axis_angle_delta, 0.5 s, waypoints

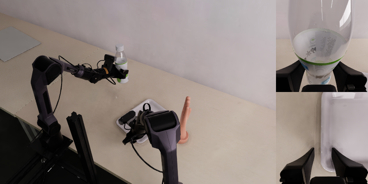R 214 -5 24, 8 31 -95, 97 -24 0, 41. L 474 244 160, 91 -15 -39, -14 -99 7, 59. Camera -334 -387 970, 60 40 -69, 54 -84 -1

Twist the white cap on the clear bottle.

right position: 1.1 -1.1 7.7; rotation: 0.49 -0.71 -0.51 10.2; gripper: 4.4
left position: -9.5 -11.7 2.9; rotation: -0.37 0.15 -0.92 18.0; gripper: 5.5
